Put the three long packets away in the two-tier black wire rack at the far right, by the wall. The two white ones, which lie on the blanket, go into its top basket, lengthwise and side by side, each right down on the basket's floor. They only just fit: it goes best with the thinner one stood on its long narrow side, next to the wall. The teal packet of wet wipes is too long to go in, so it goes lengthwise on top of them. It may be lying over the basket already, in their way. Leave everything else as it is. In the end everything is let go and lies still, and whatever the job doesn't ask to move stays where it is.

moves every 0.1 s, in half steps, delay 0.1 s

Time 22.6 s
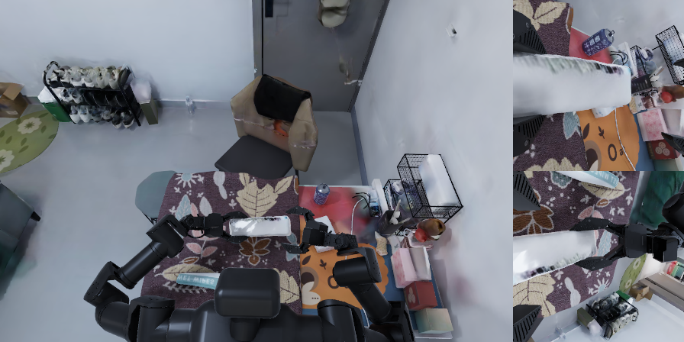C557 R520763360428557539517460590106e602772272 L491789371584551519502531405067e379765298

R478504500498494498500 L522488500504512500490
R482506502496494498500 L516490501504510500490
R486504503498496498500 L512492501504508500490
R486504501498496498500 L512492501504506500490
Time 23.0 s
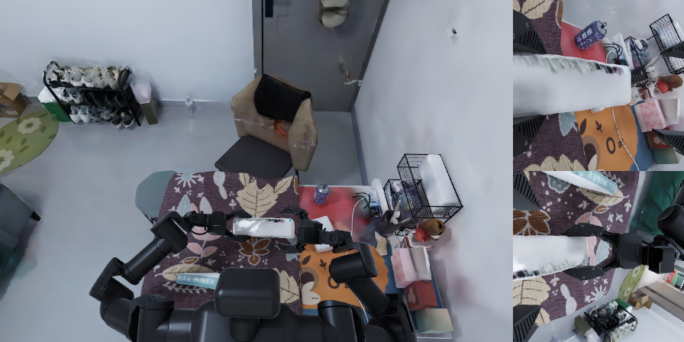C557 R516764360427559535513462591106e603771277 L495788371585552513495532406067e382766302

R486504501498496498500 L512492501504506500490
R486504501498496498500 L514490501504508500490
R492502501 L508492501504506500490
L502494502
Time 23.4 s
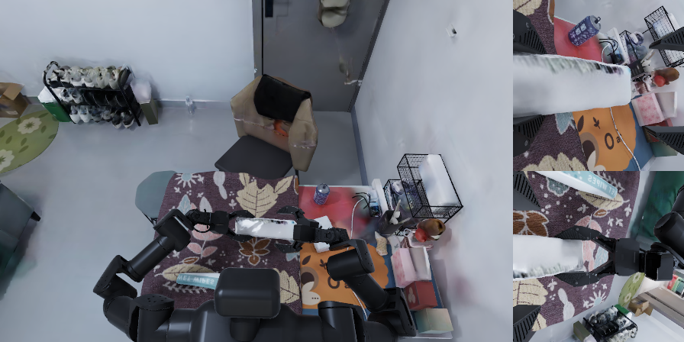C557 R513765360427561532510463592106e603770280 L497787370585551510491534406067e384766304

L500496502
L500496502
L500496502
L500494500
L500496500
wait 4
R493518509498500500500
R486538517
